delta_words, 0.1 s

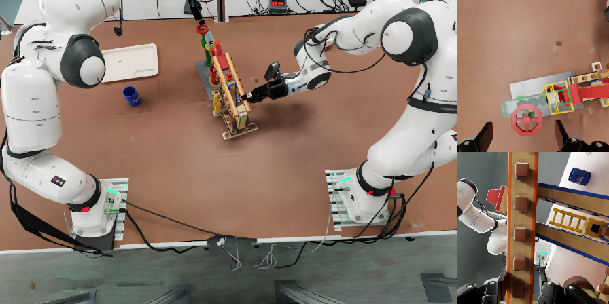R 54 847 585, -94 0 -34, -9 96 25, 41. L -116 723 896, 25 97 5, 17 0 -99, 78. Camera 1030, -1 92 39, 100 1 0

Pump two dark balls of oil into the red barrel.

R right 2 up 2 near 1 tipaway 0 close 1 L right 0 tipaway 0 close 1
